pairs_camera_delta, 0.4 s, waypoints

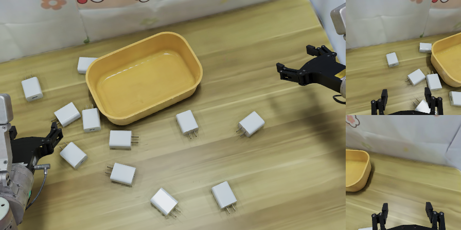R 248 -110 808, -45 -40 79, 84 -49 23, 70. L -263 31 766, -9 -51 86, 99 -10 4, 70. Camera 842, 0 -40 -92

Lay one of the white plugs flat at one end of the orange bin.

L: position x=+14 y=-32 z=+17 rotation rx=-0.4 ry=+4.1 rz=+6.7
